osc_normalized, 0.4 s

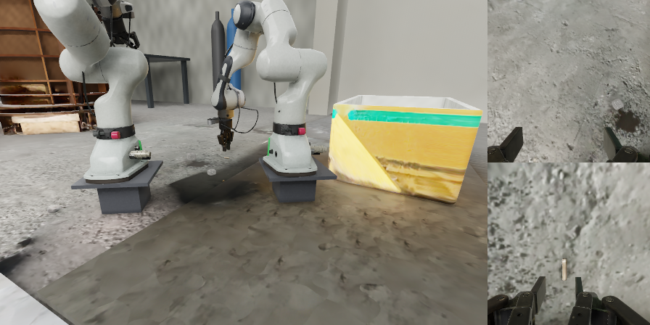R 509 -84 58, -1 -1 -100, 83 -56 0, 36. L 354 358 529, 50 -1 -86, 0 -100 1, 88. Camera -918 -55 435, 95 -9 -31, -9 -100 0

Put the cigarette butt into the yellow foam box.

[-0.005, -0.004, -0.185, -0.001, 0.000, 0.004, 0.18, 0.000, 0.000, 0.000, 0.000, 0.000, 0.000, -1.00]
